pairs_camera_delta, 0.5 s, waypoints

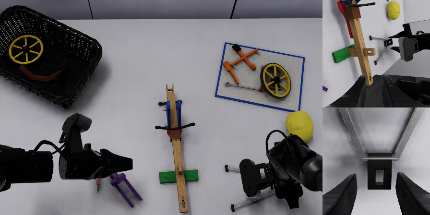R 280 171 905, 21 39 90, -10 -91 41, 42. L -77 114 797, 85 8 52, 52 -19 -83, 18. Camera 931, 0 -40 -92

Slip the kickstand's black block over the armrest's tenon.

R: position x=+5 y=+4 z=+13 rotation rx=+0.1 ry=+0.9 rz=+0.7 grip=-42 | L: position x=+0 y=+0 z=+0
